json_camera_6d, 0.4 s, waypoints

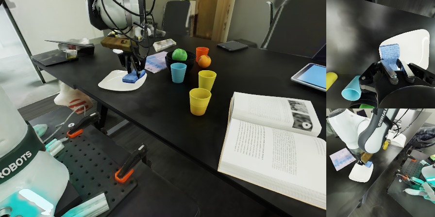R -135 -158 777, 2 79 61, -88 -28 39, 47. Camera 395, 0 -81 -59
{"arm": {"position": [-0.135, -0.158, 0.777], "rotation": [-0.480, 0.545, -0.688, -0.877, -0.278, 0.391], "gripper": 0.047}}

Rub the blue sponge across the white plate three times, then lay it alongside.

{"arm": {"position": [-0.192, -0.175, 0.817], "rotation": [-0.602, 0.474, -0.643, -0.799, -0.352, 0.488], "gripper": 0.007}}
